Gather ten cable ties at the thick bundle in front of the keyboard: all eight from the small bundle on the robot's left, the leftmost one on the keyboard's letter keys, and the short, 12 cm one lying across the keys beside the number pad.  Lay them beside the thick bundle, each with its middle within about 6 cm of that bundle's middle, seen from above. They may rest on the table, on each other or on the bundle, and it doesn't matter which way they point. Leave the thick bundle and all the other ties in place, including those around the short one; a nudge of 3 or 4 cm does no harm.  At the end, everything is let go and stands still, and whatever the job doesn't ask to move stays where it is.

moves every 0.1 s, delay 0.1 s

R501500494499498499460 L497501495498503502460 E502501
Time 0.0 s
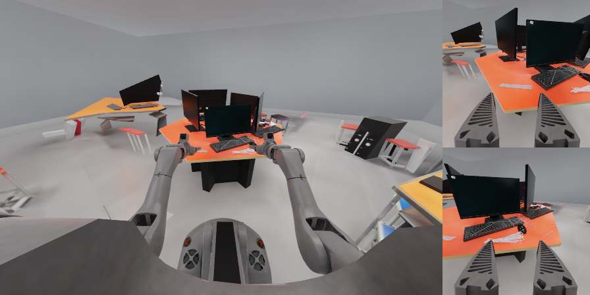C530 R562607439499542591600499501119e553590282 L444613438497545589600500503119e437589281 E500530

R501500488497497499460 L495502490497505503460
R504501472493493497460 L487503479493512507460
R504501460491489496460 L483506469490518511466
R509502449489487494460 L470506460487521515474
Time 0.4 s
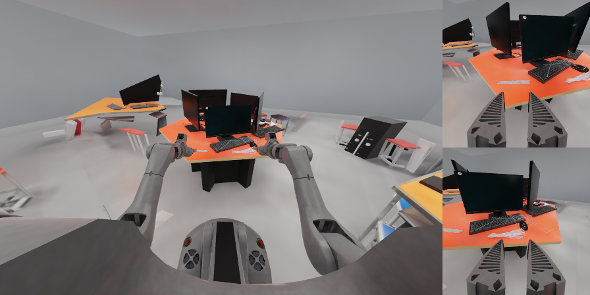C530 R562607432493547588600497509054e560591281 L442614432506551586599506490056e427586280 E500530

R510503443487486493469 L468507456486523516495
R513501441486485493485 L462505455486524517500
R514500442487485493495 L462505455486524517500
R519502437485485490500e618441489 L461502456487524517500
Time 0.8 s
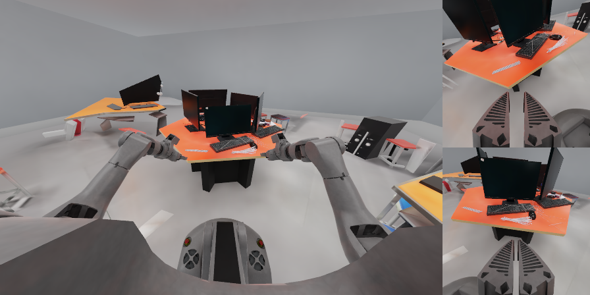C530 R562608412479561577595495530010e582589278 L434618413521570568587519454039e399569278 E500530

R520502425482482489500e611429486 L461501457487524517500
R521501414480480488500e602420483 L462501458486524517500
R526499412480480487500e587414480 L462499459487524517500
R527499421482481488500e565418479 L461495462488524516500
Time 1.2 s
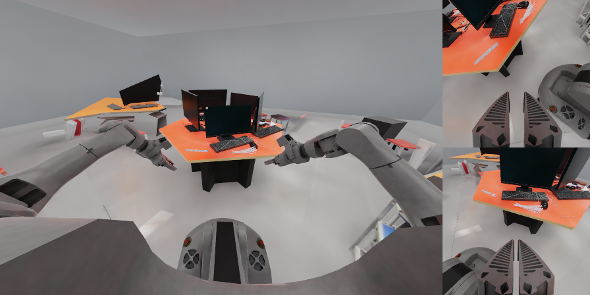C530 R564609388470575558586495551010e612572274 L423623393524587542559521422039e385545277 E500530

R523499436485484490500 L464497461488524516500
R516500448488487492500 L466497462488525516500e496459506
R514499456491488493500 L469499460487525515500e498447510
R510499470494492495500 L469488471490522513500
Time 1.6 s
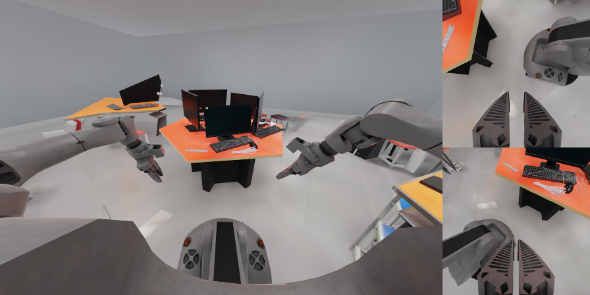C530 R569608362468589534572499570010e629547268 L411628372514598514523511403039e382529279 E500530

R508502480496495496500 L471482477492521512500e502446511
R504501491498497498500 L478481485495517510500e503455508
R503501497e499505502 L483481491497513507500e503465505
Re498508503 L491480503501507503500e502478501
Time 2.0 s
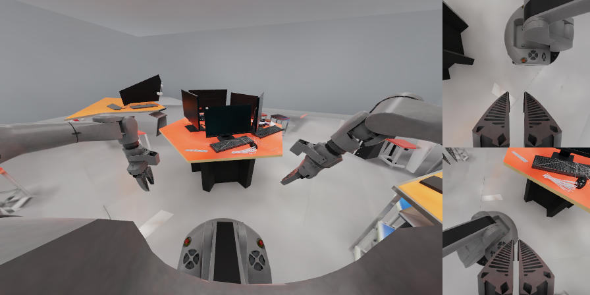C530 R572608355470591527567500575010e631539265 L402630359502600498499498400039e383515283 E500530

R498502499 L500482513503502500500
L502494505
hold
hold
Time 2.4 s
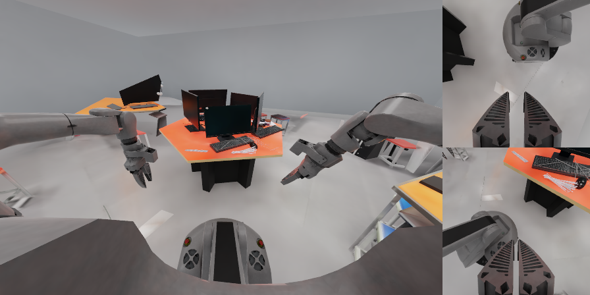C530 R572608355470591527567500575010e631541266 L400625362500600500496500400039e383510283 E500530

hold
hold
Le503486504
Le508473509
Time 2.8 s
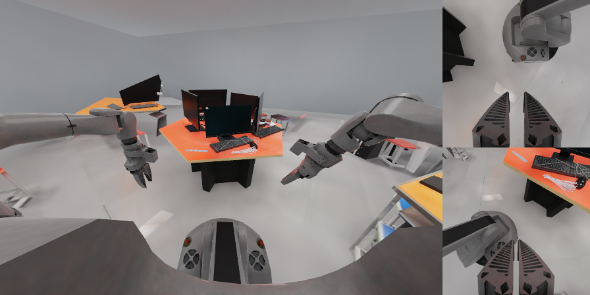C530 R572608355470591527567500575010e631541266 L401627359500600498495498400039e384509284 E500530

L500486516504500500500e512464510
L501482520505501500500e515462511
L502483520505500500500e518461512
L503482522506499499500e522460513
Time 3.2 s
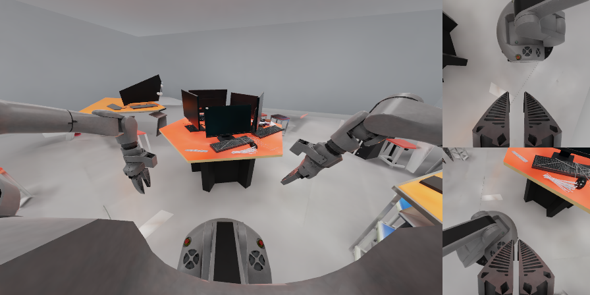C530 R572608355470591527566500575010e631541266 L400629356499600494494494400039e388500288 E500530

L500481522506499500500e525458513
L495485516505499500500e529459514
L491491507503498501500e532460516
L490492505502498501500
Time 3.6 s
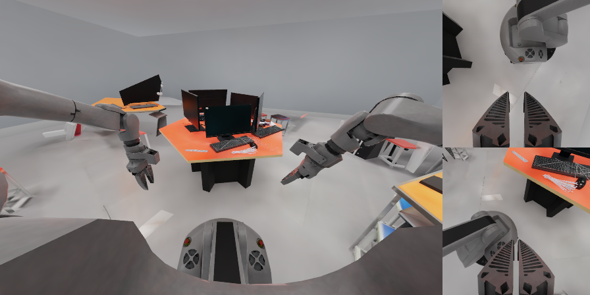C530 R572608355470591527566500575010e631541266 L404627360501600498493498400039e393492292 E500530

L486491506503497502500
L485494503502496501500e516479506
L486496500501496501500e516481506
L484491506503497502500
